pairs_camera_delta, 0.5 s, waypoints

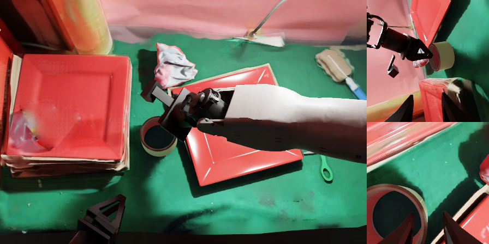R -38 -11 960, -44 6 90, 49 -82 29, 32. L -126 163 794, 48 -61 64, -24 61 76, 31. Camera 946, 0 -34 -94

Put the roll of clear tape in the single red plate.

R: position x=-3 y=+3 z=+2 rotation rx=-0.4 ry=-0.1 rz=-0.3 grip=-24 | L: position x=+0 y=+2 z=+1 rotation rx=-0.5 ry=+0.1 rz=-0.1 grip=-1
